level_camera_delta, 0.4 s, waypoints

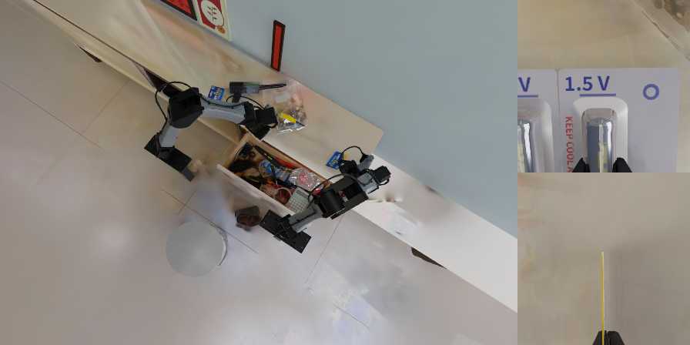R 357 1212 370, -32 60 73, 51 76 -40, 1. L 7 1235 524, 19 97 18, 70 -1 -72, 11. Camera 1690, 0 97 26, 100 0 0

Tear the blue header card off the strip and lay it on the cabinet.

R497502499500500502522 L500494500500500499512
